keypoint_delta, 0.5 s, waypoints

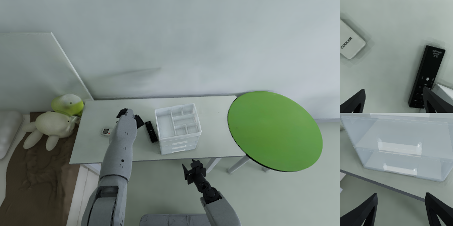R 104 905 250, -38 42 82, 91 4 41, 57. L -203 894 456, 1 98 22, 80 -13 59, 72. Base. Camera 998, 0 85 53, 100 -1 0

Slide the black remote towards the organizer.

R500500500504500502496499499 L500500500504499503496500498 B501524471
